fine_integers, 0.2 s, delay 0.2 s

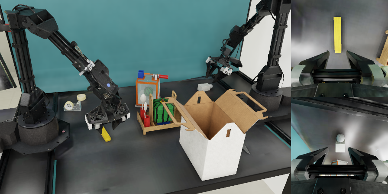R 269 -350 55, -8 46 -88, -98 -19 -2, 53. L -33 228 55, 36 8 -93, 24 -97 1, 45. Camera -811 277 627, 84 -21 -49, -24 -97 0
26913,-34961,5454,-21427,17591,5196,5264,-3287,22815,5509,-30268,-3662,-5798,4465

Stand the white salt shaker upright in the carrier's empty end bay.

26544,-34970,5255,-21425,17667,5363,5396,-3288,22797,5515,-30271,-3668,-5794,4556
